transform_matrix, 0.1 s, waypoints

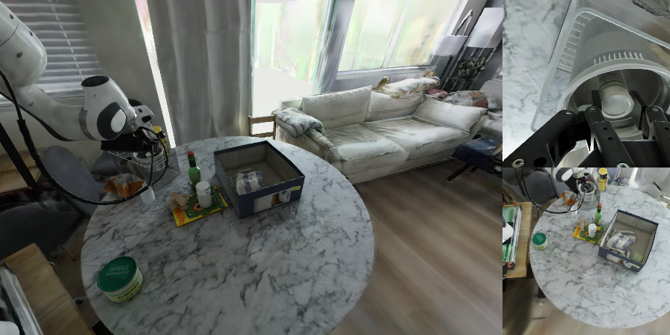R 577 232 128, 32 19 -93, -50 86 0, 33. Camera 229 -515 583, 67 46 -59, 58 -82 2
matrix: -0.801 -0.505 0.322 0.577 -0.469 0.863 0.186 0.232 -0.372 -0.002 -0.928 0.128; gripper: 0.033

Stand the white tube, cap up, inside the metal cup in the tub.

matrix: -0.796 -0.499 0.342 0.585 -0.459 0.867 0.196 0.241 -0.394 0.000 -0.919 0.117; gripper: 0.000
